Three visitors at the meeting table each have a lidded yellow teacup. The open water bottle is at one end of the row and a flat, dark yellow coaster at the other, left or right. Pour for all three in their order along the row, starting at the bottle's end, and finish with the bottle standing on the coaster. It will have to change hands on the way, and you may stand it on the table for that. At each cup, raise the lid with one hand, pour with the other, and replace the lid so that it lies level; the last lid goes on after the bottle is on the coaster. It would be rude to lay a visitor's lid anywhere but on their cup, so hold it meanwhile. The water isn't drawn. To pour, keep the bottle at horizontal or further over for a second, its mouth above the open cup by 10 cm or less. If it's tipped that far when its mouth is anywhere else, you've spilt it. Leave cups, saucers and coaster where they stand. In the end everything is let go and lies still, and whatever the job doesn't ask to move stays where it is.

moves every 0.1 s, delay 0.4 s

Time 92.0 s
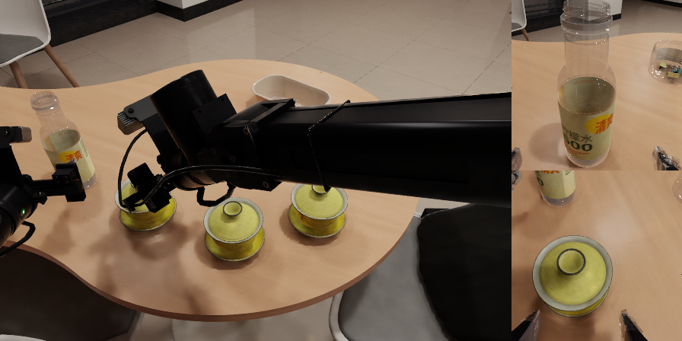C542 R462599355446565554570499571053 L414600366494523597600500506088

R497495499
R497495499
R498496499
R499498499
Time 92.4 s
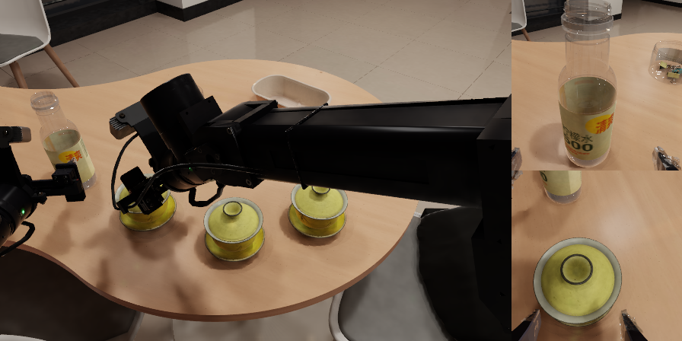C542 R460601356446566552569499572053 L414600366494523597600500506088

hold
hold
hold
R494505504 L500502513
R488511509 L499505525
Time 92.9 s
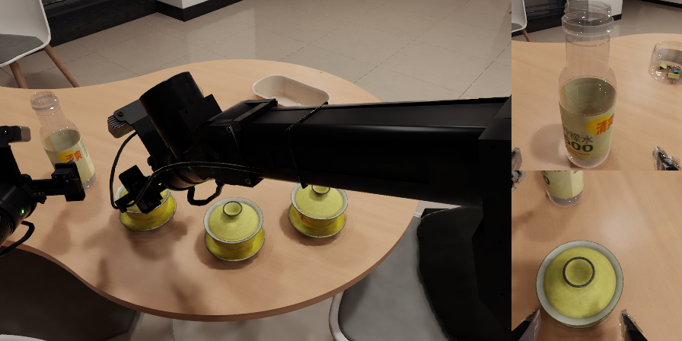C542 R459601356445566552568499573053 L414600366494522597600500506088

R483519512 L498510534
R482524513 L497512538
R484520511 L497511534
R488517509 L498511528
R491513507499500499500 L499510521
R493511506 L499509517
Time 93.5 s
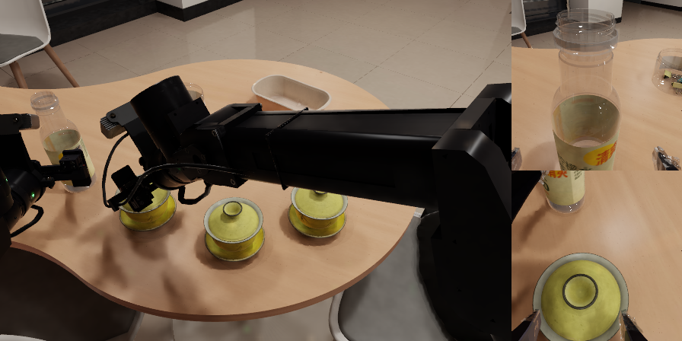C542 R454604360445565552568500573053 L413600376494521598600500506088

R497509503 L500507509
R499507501 L500506503
R500505501 L500505500
R500504501 L500505500
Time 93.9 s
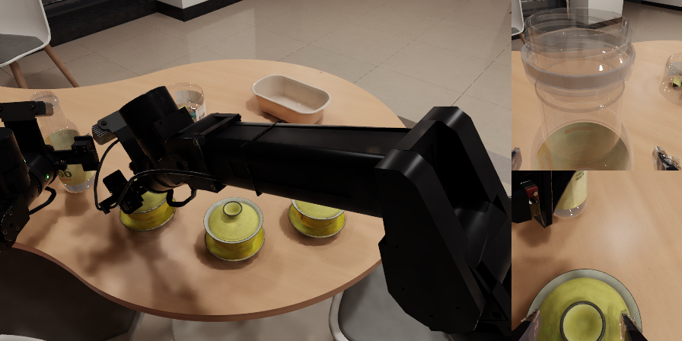C542 R449609363444565552568500573053 L412603387494521598600500506088

R501504500 L500505500
R501504500 L500504500
R501504500
R501504500
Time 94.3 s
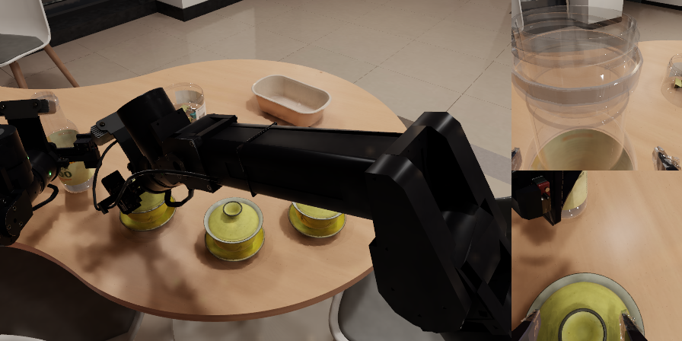C542 R449609364445565552568500573053 L412603388494521598600500506088

R501502500
hold
hold
hold
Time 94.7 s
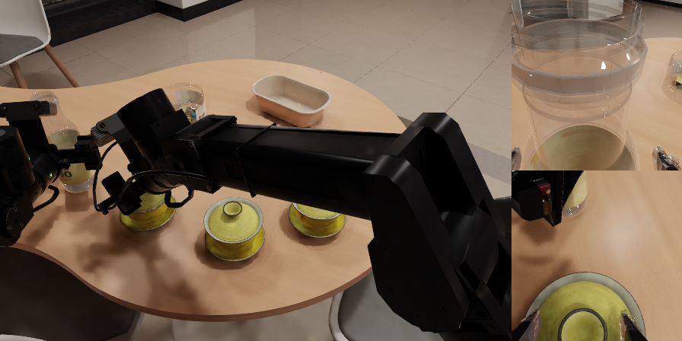C542 R449610364445566551568500573053 L412604388494522597600500506088

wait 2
R500500500500500500463 L500500500500500500460
R500500500500500500463 L500500500500500500460
R500499500500500500476 L500500500500500500460
R500500500500500500488 L500500500500501500460
R500500500500500500488 L500500500500501500460
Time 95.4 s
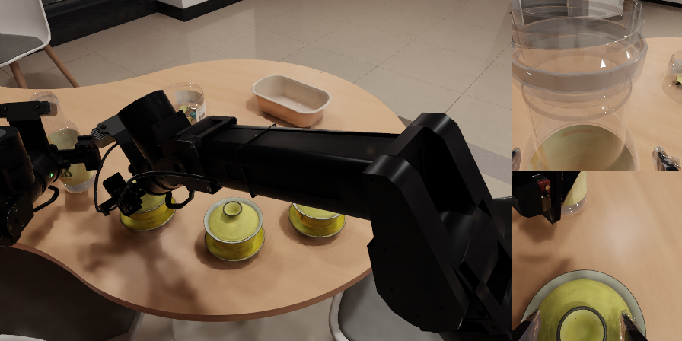C542 R449611364445566551568500573047 L412604388494522597600500506082

R499499500500500500488 L501500500500501500460
R499493500 L500489500
R500487500 L500479500
R501476500 L500462499500500501490
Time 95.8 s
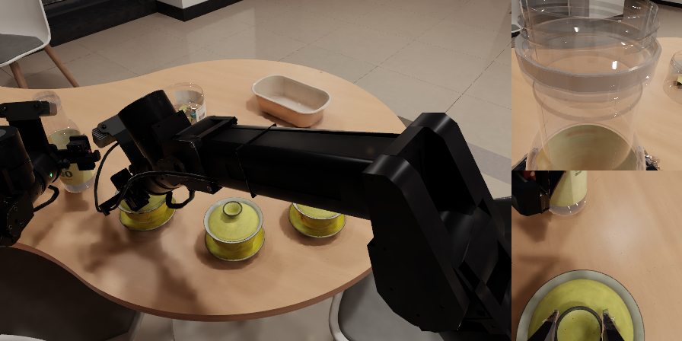C542 R449611364445566551568499573029 L412604388494522597600500506064

R501468499 L499445500502500502490
R516459494 L500439494503504508490
R531454489 L501444487502507515490
R547464485 L502464482500510520490
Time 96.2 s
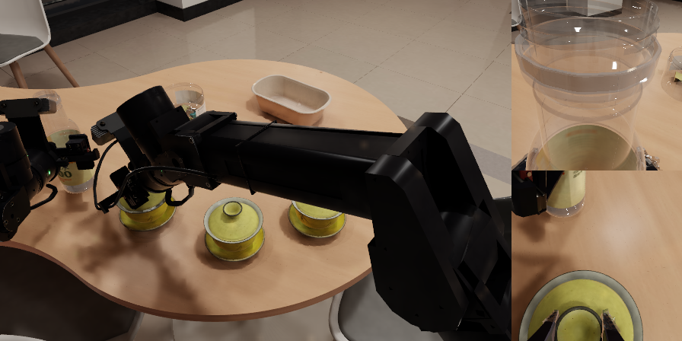C542 R449609364446567551568499573029 L412602388495526596600500506064

R556479483 L501477480500511522490
R548491485 L502489479499511522490
R534491490503499502490 L502493480499511522490
R514490495503498503490 L501492485501509518490
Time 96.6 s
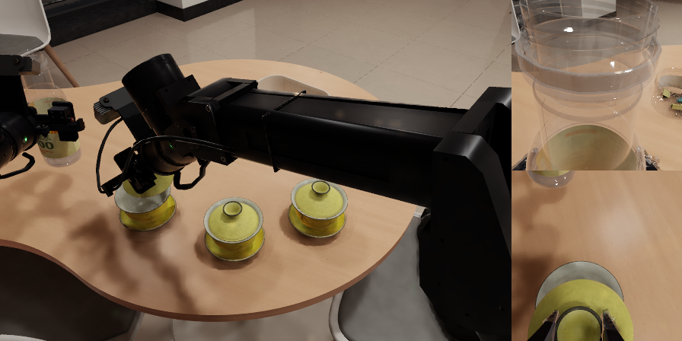C542 R457597360446568550568500573029 L413584385498525597600510499064

R504491499503499502490 L501492488502508515490
R499493501 L501492494502505509490
R498494501 L500491498503502504490
R498494501 L500491500503500502490
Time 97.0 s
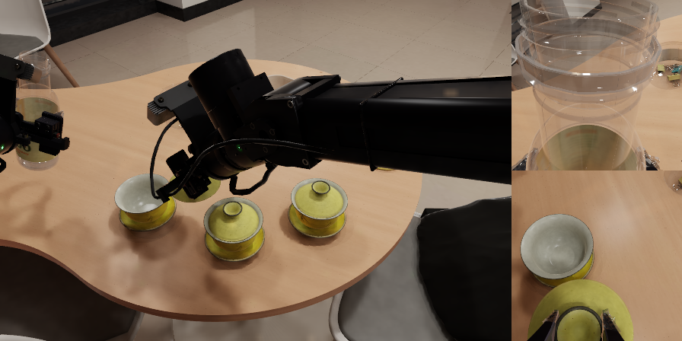C542 R474595354446568550568500573029 L414582377505528596593534485064

R498493501 L500490500503500501490
R499494501 L499490500503500501490
R500496501 L498490500503500501490
R500498501 L499492501503500501490
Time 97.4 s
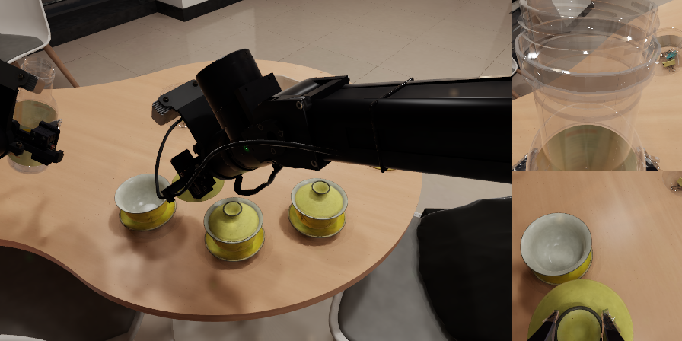C542 R475595354446567550568500573029 L414582375508530595589542480064

L500494501
L500496501
L500498500
hold
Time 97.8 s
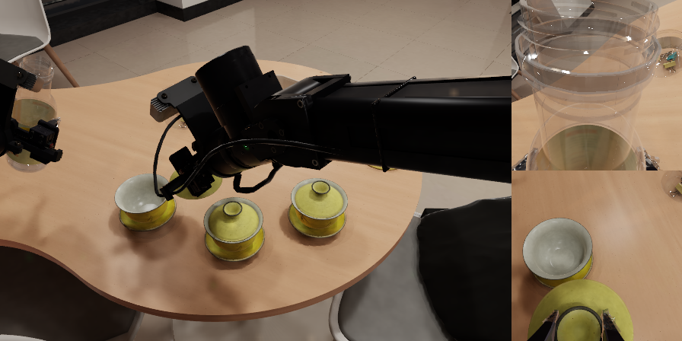C542 R474593354445566551568499574029 L414581375508529595588542480064

hold
hold
hold
L504503499500502508490
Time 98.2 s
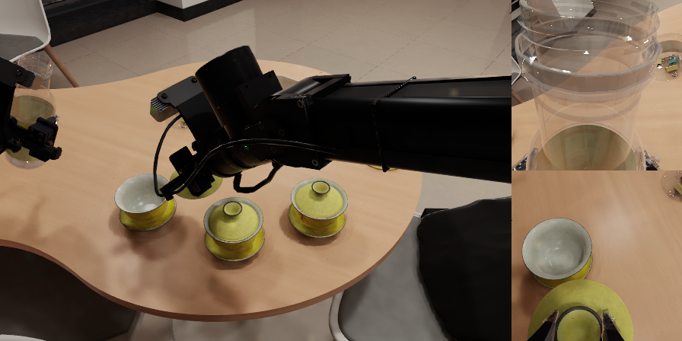C542 R475593354445566551568499574029 L414580375508527596588543481064

L507506497499504517490
L518512492499507527490
L529516488499509533490
L532521488498511536490
L528522489499510537490
L517526494500510537490
L510529499500511537490
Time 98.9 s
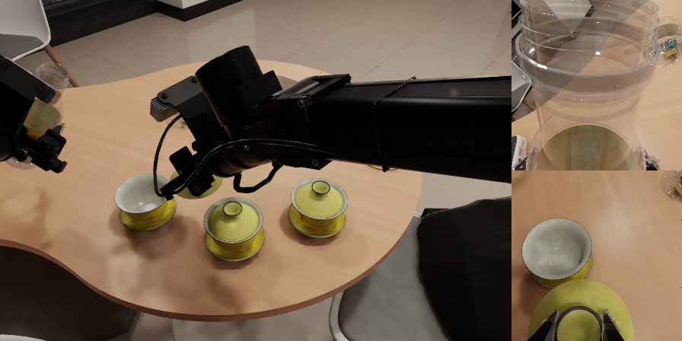C542 R475593354445566551568499574029 L418582373507529595575562475064

L502531505499511537490
L498530507499511537490
L500521508499513536490
L502513508499513535490
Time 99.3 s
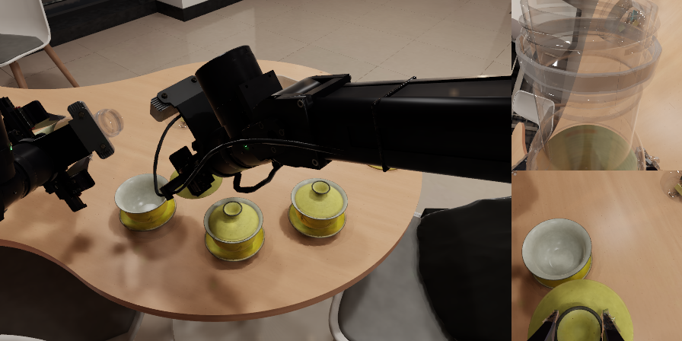C542 R475593354445566551568499574029 L429591369508533594536587466064

L503503508499511528490
L504501506498509523490
L503503503498505513490
L502505500498502506490
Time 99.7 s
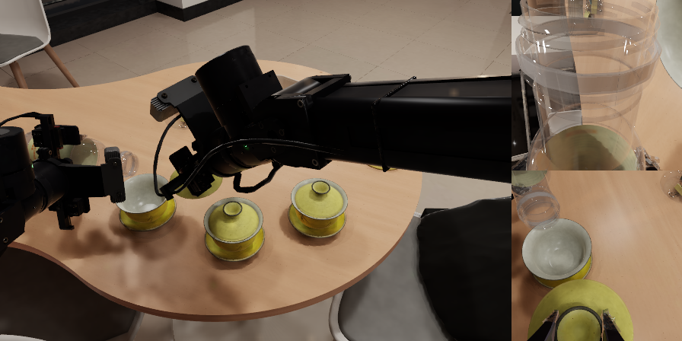C542 R475593354445566551568499574029 L429600371507537593490593464064

L500506499
L500505499
L500505500
L500505500
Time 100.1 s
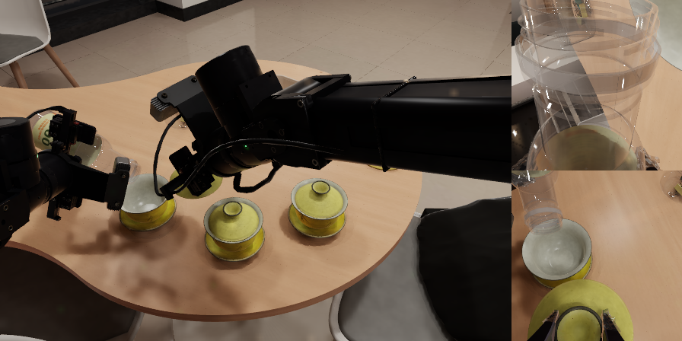C542 R475593354445566551568499574029 L430599373507538592465588467064

L500504500
hold
hold
hold
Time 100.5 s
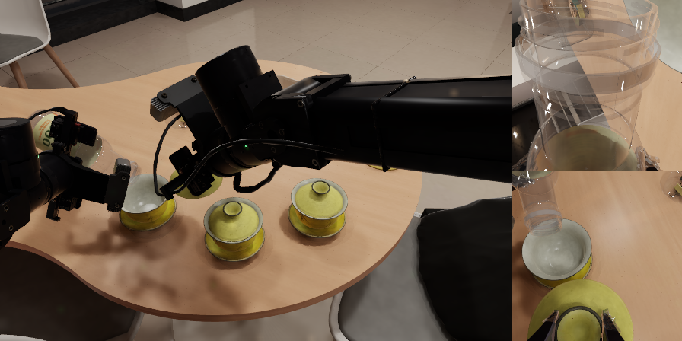C542 R475593354445566551568499574029 L430599373507539592464587466064

L498502498500496492490
L497504496501493484490
L496499493501490474490
L496492492502488467490
L499479491502487464490
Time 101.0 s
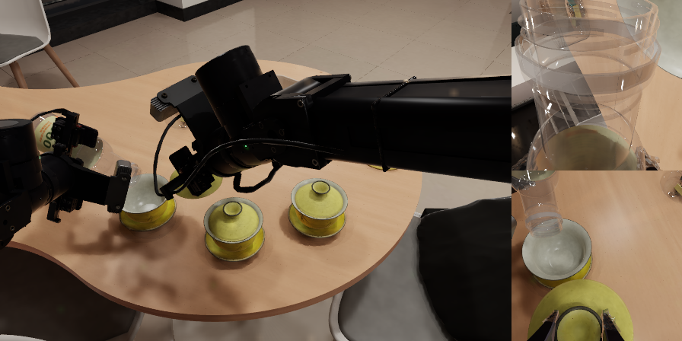C542 R475593354445566551568499574029 L430600373507539592465587465064

L502470492503487463490
L497467495502487462490
L491470498501488462490
R486502505 L481473505501489462490
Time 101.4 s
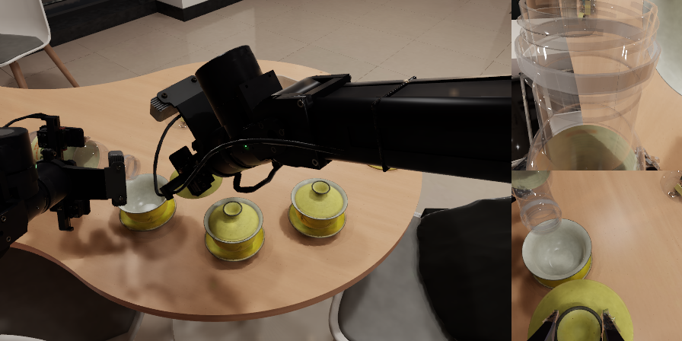C542 R475593354445566551568499574029 L429600371507538592497593462064

R473504510 L473474509501489463490
R457513514 L470479511501490463490
R450522515497500499490 L471482511501491463490
R455527514497501499490 L481488508501493469490
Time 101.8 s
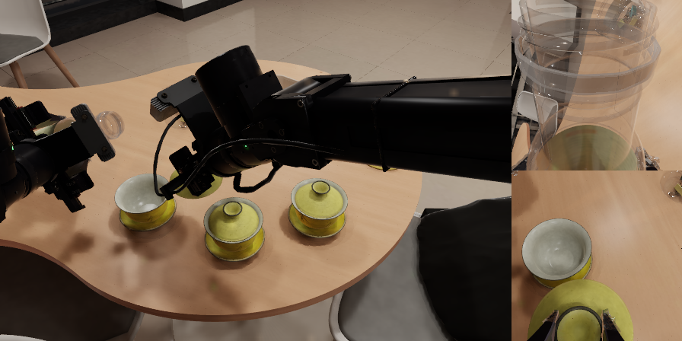C542 R474593355445565552568499573029 L427589370507532594543584468064

R463529511497501498490 L491493504500495476490
R479530508497501498490 L499497501500498486490
R490532504498501498490 L500498500500500493490
R497527501
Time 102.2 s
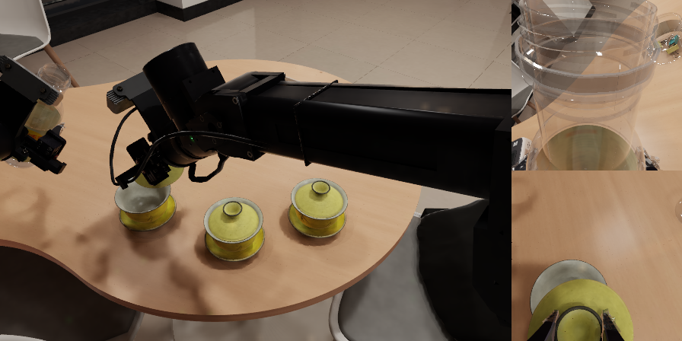C542 R457595361443564552567499575029 L415581374506528596579558478064

R499522501
R499515500
R499510499
R500507499
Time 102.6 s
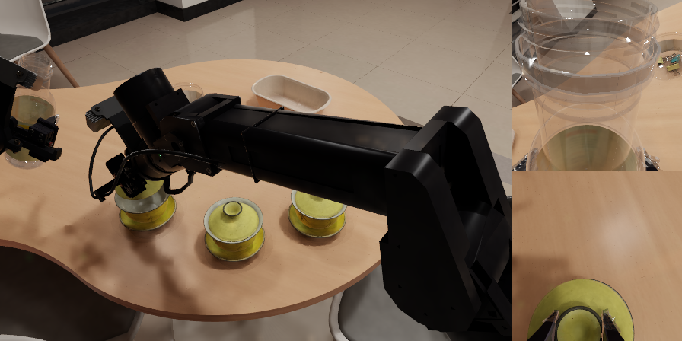C542 R449604364444566551567499574029 L414580375507527596588544481064

R500506499
R501507499
R501507499
R500506499
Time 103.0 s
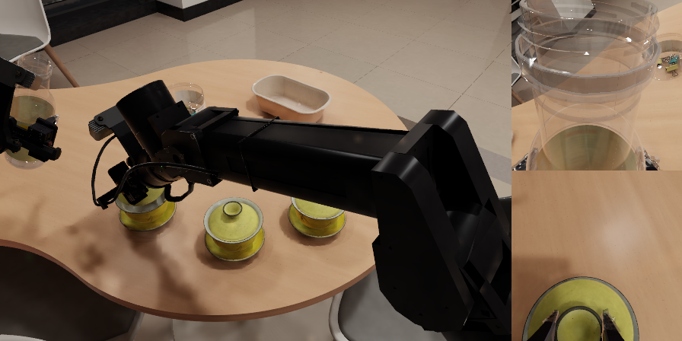C542 R449607364444565551567499574029 L414580375508527596588543481064

R500504499
hold
hold
hold
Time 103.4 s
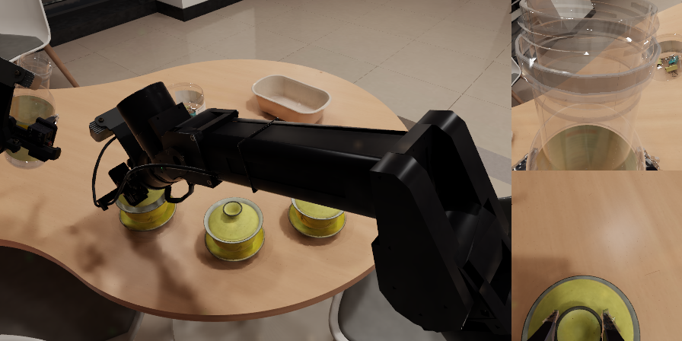C542 R449608364444565551567499574029 L414580375508527596588543481064

hold
R501503500
R503505499
R502505500
R500502501
hold
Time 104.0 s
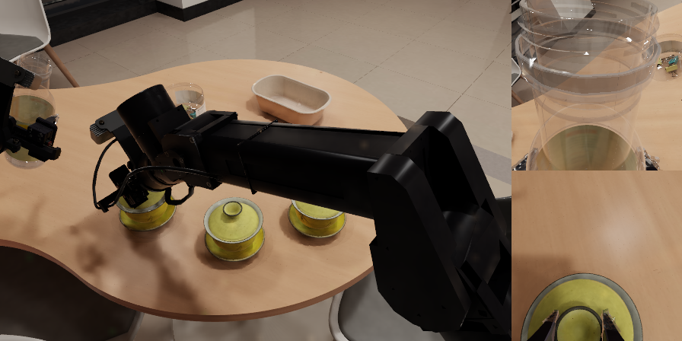C542 R449609364445566551567499574029 L414580375508527596588543481064

hold
hold
hold
R501501501499500500524
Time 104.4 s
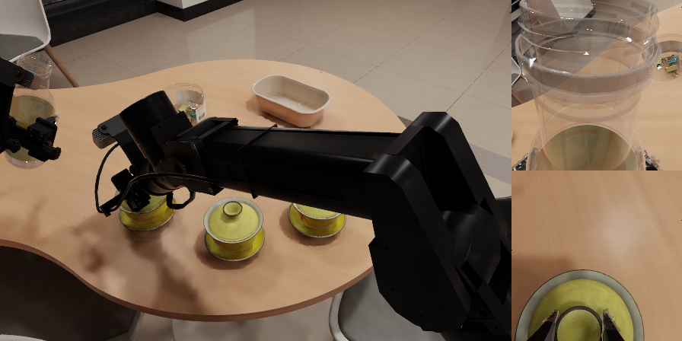C542 R449611364445566552568499574029 L414580375508527596588543481064

R501501501499500500524
R500500500499500500517
hold
hold
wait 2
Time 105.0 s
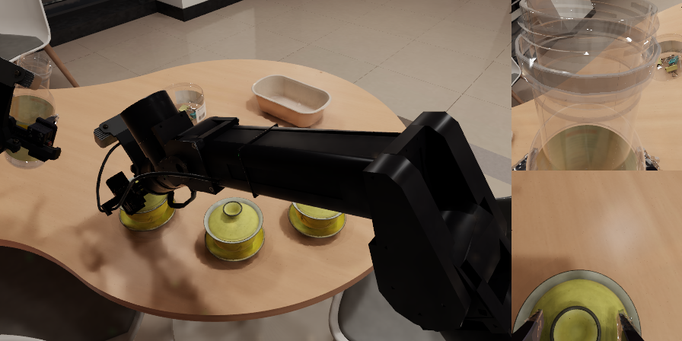C542 R450611364445566552568499573050 L414580375508527596588543481064

hold
hold
hold
hold
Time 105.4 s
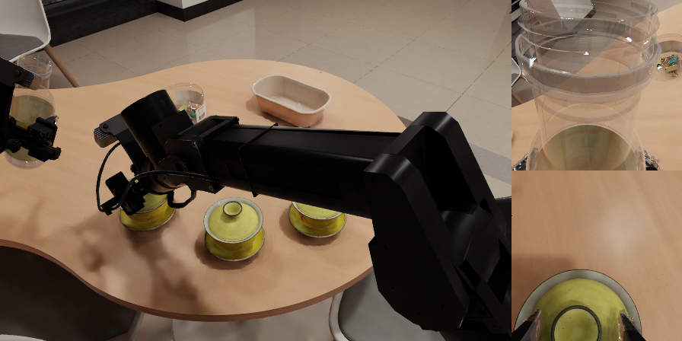C542 R449611364445566551568499574051 L414580375508527596588543481064

R504493497
R507485494
R516474488 L517500500500505500490
R522465485 L535499500500510500490
R535467479502502501500 L557499500500516500490
R545474475501503501500 L568498500500520501490
R552481476502505501500 L572499500499521501490
R553484477502505502500 L571502500499521501490
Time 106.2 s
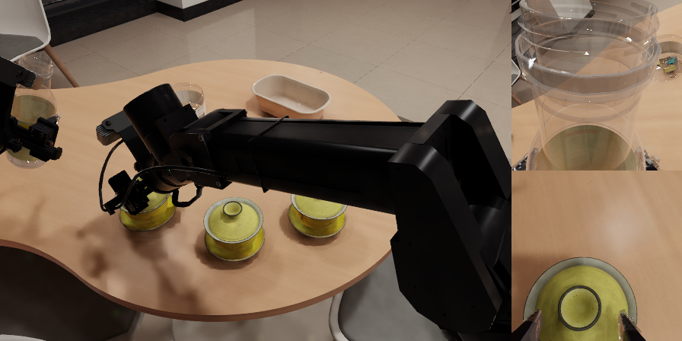C542 R453606360446567550568500574051 L417580375510527596588543478064

R554488477502505501500 L570506499498520501490
R555491477502505501500 L568505498498520501490
R553496480502506501500 L555504498498516501490
R552500482502506501500 L543505499498513501490
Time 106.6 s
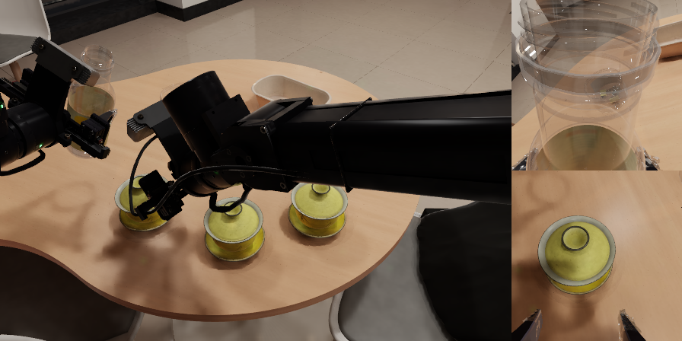C542 R470598349447567551569500572051 L442577375534525591580543459064

R533508494502505501500 L522506500498507501490
R515513506502503501500 L509507499498503501490
R504510508 L501506499
R502505504 L500505499
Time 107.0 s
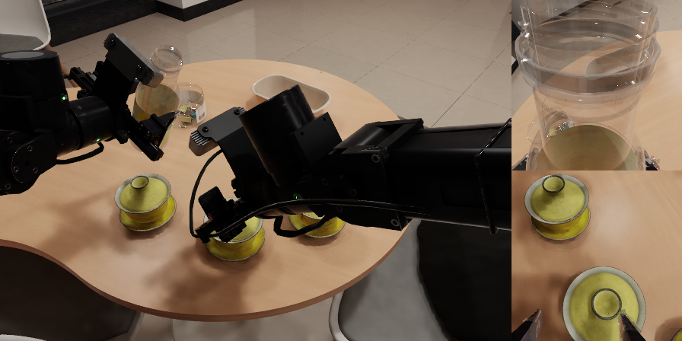C542 R490597339449567555573500568051 L465576375554525581568543441064

L500505499
L500505499
L500504500
L500503500
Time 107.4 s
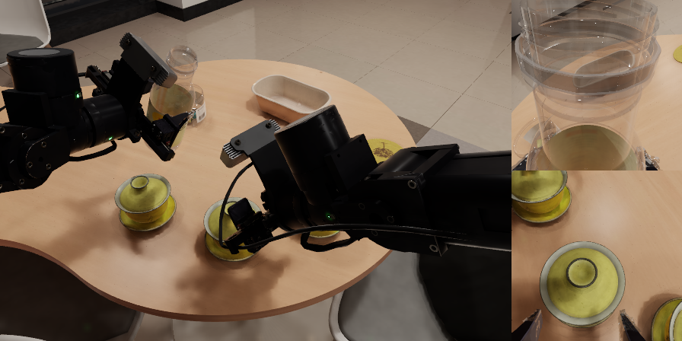C542 R496600340451566557576500565051 L469577375557526578566543438064

L500502500
hold
hold
R495506506
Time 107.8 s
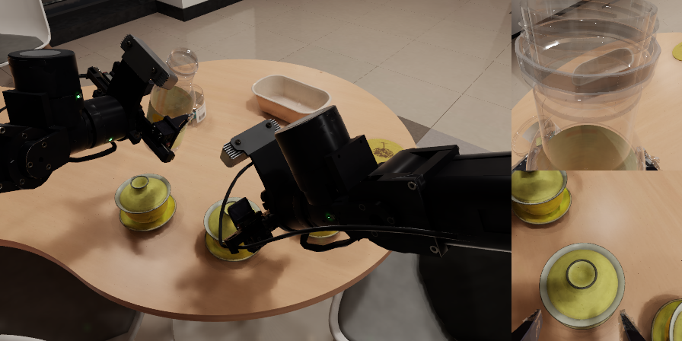C542 R496600340451565558576500565051 L469578375557527578566543438064

R490512511
R485516515
R483515516
R484512514
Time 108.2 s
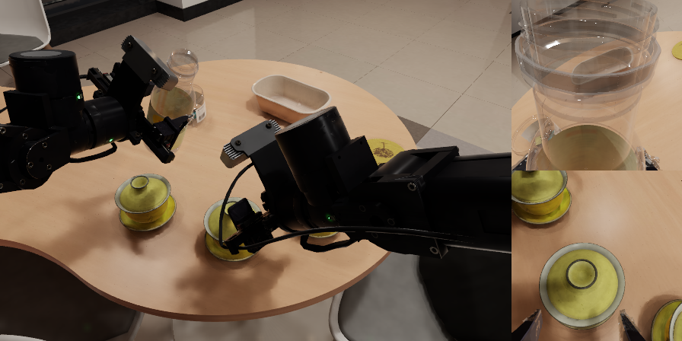C542 R496600340451565558576500565051 L469578375557527578565542437064

R486510511
R489506510500499501500
R491505508
R495502505
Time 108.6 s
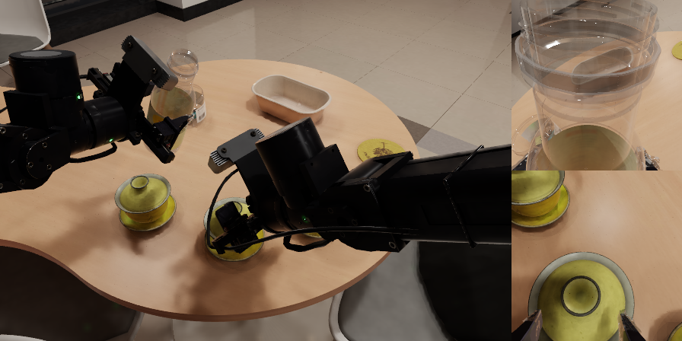C542 R491607345451566557576500565051 L469578375557527578565542437064

R498500502
R498498501
R498498501
R498499501
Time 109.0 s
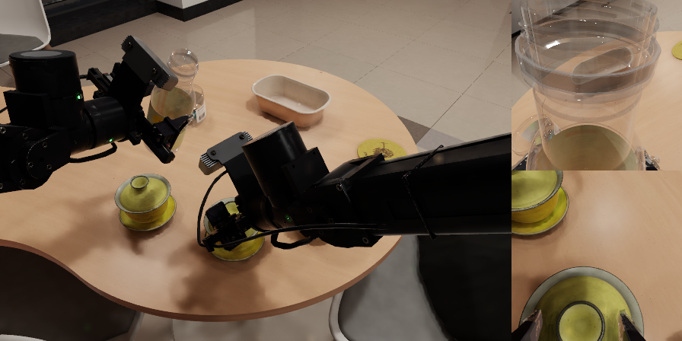C542 R488611348451566557576500565051 L469578375557527578565542437064

R499499500
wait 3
R500499500501500500465
R500499500501500500465
R500500500500500500477
R500501500500500499488
R500501499500500499488
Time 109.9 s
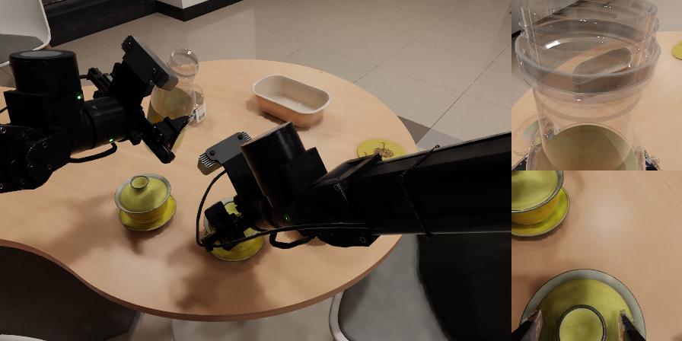C542 R488611348451566557576500565045 L469578375557527578565542437064

R500501499500500499488
R500494500
R500488500
R501477500
R502468501
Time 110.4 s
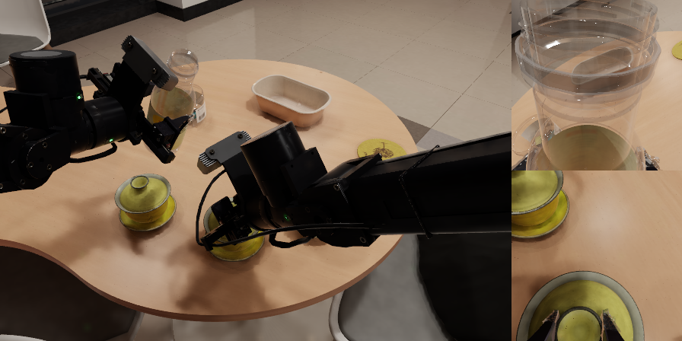C542 R488610348451565557576499565029 L469578375557527578565542437064

R517463506
R533462510
R551475515
R557487516
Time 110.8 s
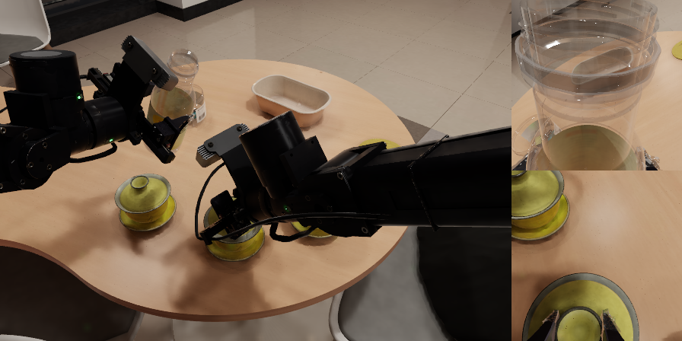C542 R488606348451566557576499566029 L469578375557527578565542437064

R549498513
R537500509
R516498503
R505498500
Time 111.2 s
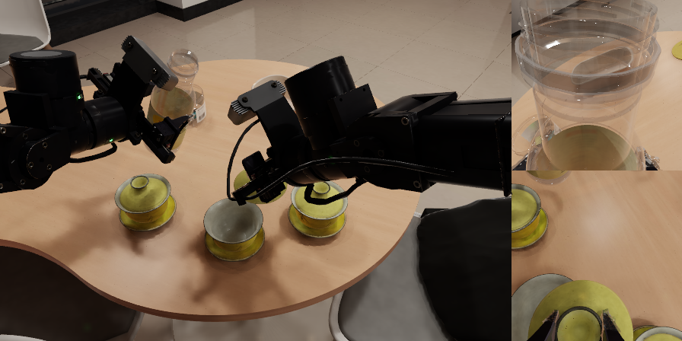C542 R501594353451565558576499565029 L469578375557527578565542437064

R498499498
R499499498
R499499499
hold
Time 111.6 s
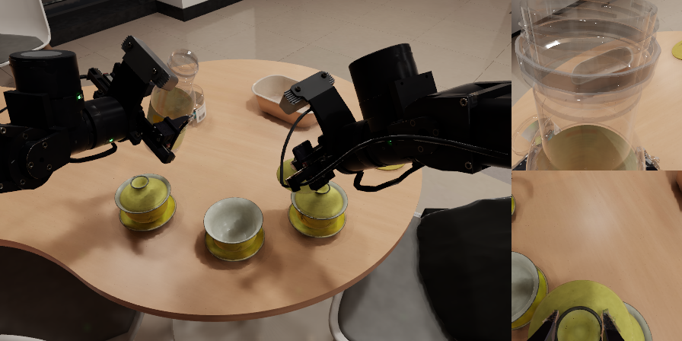C542 R514594356452566558576499565029 L469578375557527578565542437064

hold
hold
L502503497505502508490
L503506494509504515490
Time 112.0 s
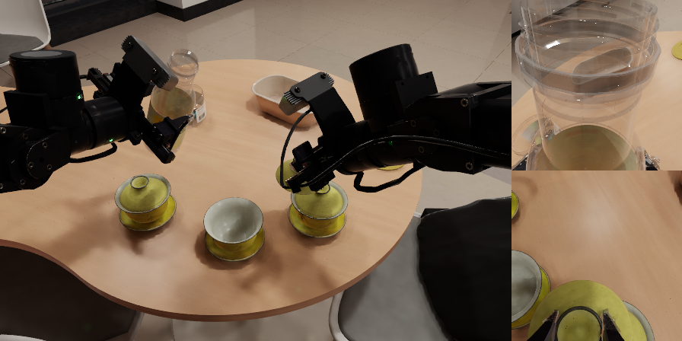C542 R514594356451566557576499565029 L469578375557527578565542437064

L507512485514507523490
L510512477517509528490
L511514476520510531490
L509516478521511532490
L505521488520511532490
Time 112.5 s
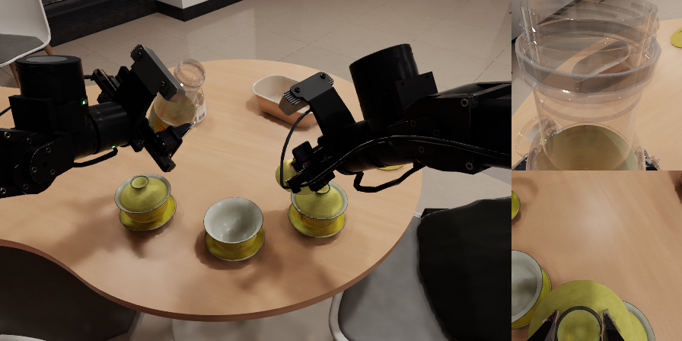C542 R514594356451566557576500566029 L470581373556529577558553438064

L503524496520511531490
L502524504520512531490
L502527506519513531490
L504517507519513531490
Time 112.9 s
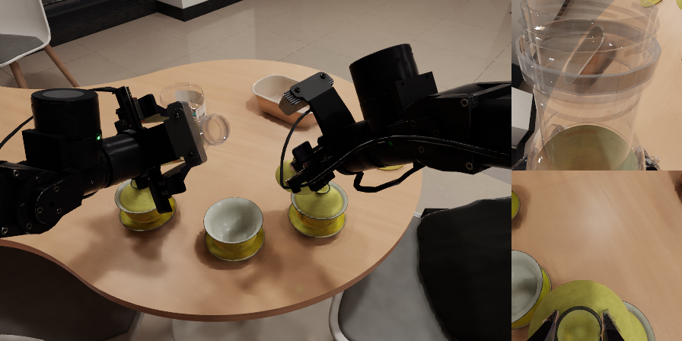C542 R514594356451566557576500566029 L474589364555534576523581447064

L506508507519513530490
L507498505516511524490
L506496503512509519490
L503498501506505511490
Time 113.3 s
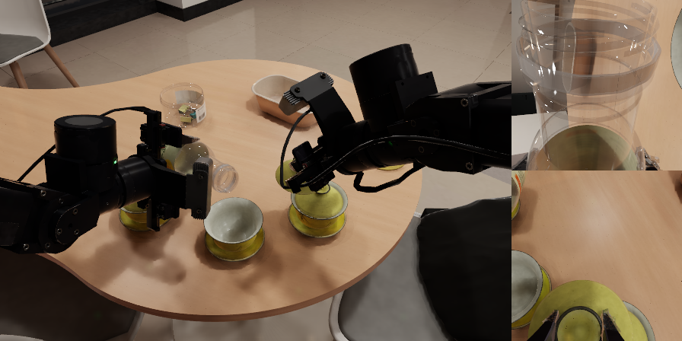C542 R514594356451566557576500566029 L475599365554538575482592466064

L501500500502502505490
hold
hold
hold
